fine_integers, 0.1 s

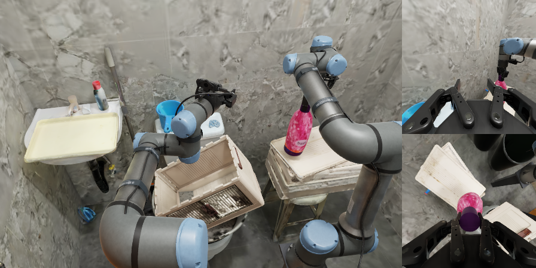R 554 -435 972, -7 -1 -100, -81 58 5, 44. L 451 -24 1163, 81 -58 -13, -58 -81 0, 70. Camera -443 165 1761, 73 -8 -67, -11 -99 0
55379,-43550,97152,14115,-27289,-306,4360,45142,-2356,116340,19966,-6452,17601,7007

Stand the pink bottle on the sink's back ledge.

55202,-41278,100921,14127,-27339,-273,515,45818,-5490,116551,19754,-6365,17762,6959
